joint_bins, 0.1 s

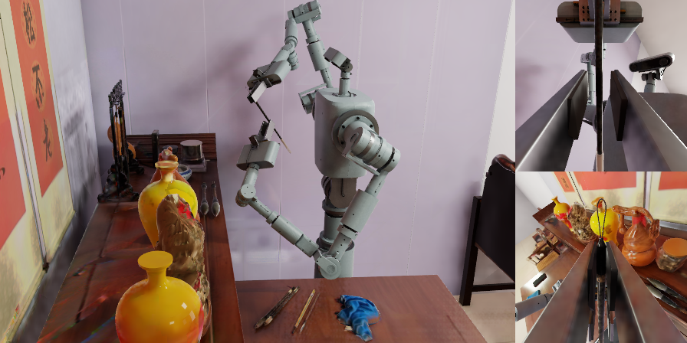R joints 70 80 -19 -117 -96 -23 -77, 352 81 693, 51 72 -46, 67 -67 -31, 8. L joints 58 76 109 99 26 70 37, 294 73 590, -36 -66 66, -67 68 31, 22. Camera 521 1836 1059, -10 -93 -34, -99 11 0

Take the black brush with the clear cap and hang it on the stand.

131 126 128 127 134 128 123 0 127 127 127 128 127 128 126 64
